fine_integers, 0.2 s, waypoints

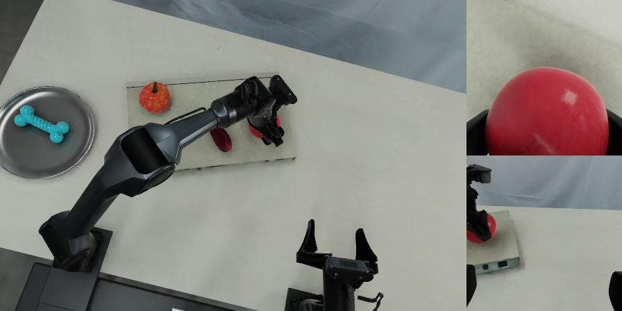R 178 -251 196, 96 14 -24, 13 -99 -5, 100. L 417 -51 84, 22 -19 -96, -66 -75 0, 79. Camera -1 6 953, 34 -1 -94, 28 -96 11
17840,-25110,19602,-23761,-1028,-18587,9980,41689,-5081,8419,28113,-10693,4212,7861

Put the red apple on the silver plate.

17842,-25111,19610,-23759,-1029,-18591,9980,41686,-5069,8656,28114,-10667,4250,5396
